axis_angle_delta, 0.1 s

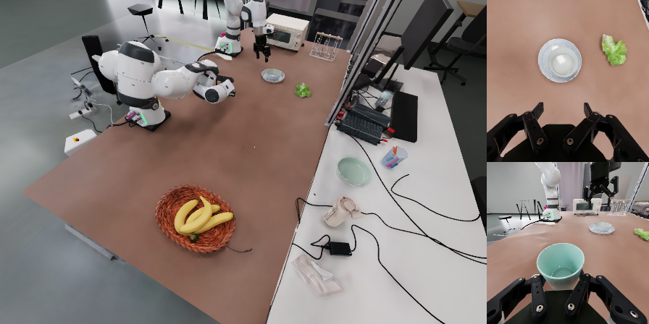R 301 -143 92, -22 86 -46, 97 25 0, 68. L 400 205 174, 20 4 -98, 87 -46 16, 89. Camera 866 -1153 875, -22 55 -80, 90 44 5

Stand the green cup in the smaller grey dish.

right position: 2.3 5.8 0.4; rotation: -0.08 -0.03 -1.00 4.5; gripper: 2.8
left position: -0.4 -3.5 1.1; rotation: -0.47 0.49 0.73 7.5; gripper: 8.9
